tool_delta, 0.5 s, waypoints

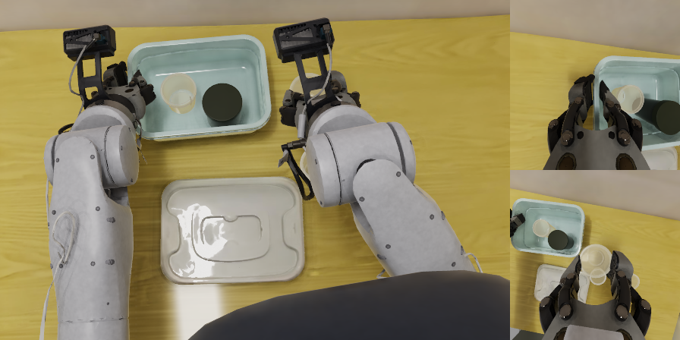R 76 830 313, -14 77 62, 97 0 23, 51. L -192 936 377, 3 69 72, 98 -15 10, 8. Camera 1008, 0 97 24, 100 0 0

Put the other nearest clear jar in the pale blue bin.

R559425574489501513460 L500500500500500500492
